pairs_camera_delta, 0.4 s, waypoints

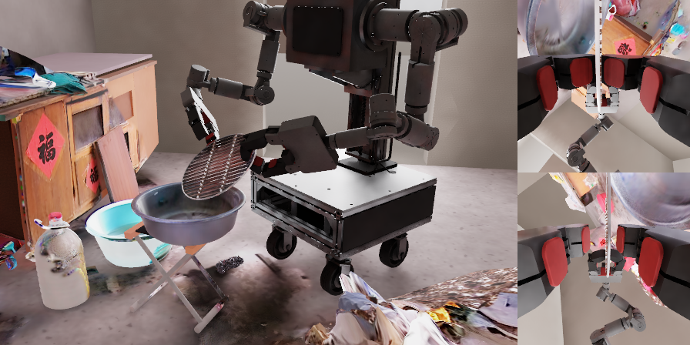R -174 -104 1672, 22 54 -81, 50 65 57, 54. L -50 -47 1506, -84 12 52, -45 -69 -56, 2. Base. Camera 1071, 0 -94 -34

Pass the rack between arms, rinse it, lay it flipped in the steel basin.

R: position x=+9 y=+16 z=-17 grip=-35 | L: position x=+0 y=+0 z=+0 rotation rx=-0.2 ry=+0.2 rz=+0.1 grip=-2 | base forward=+0 left=+0 turn_left=+0.0
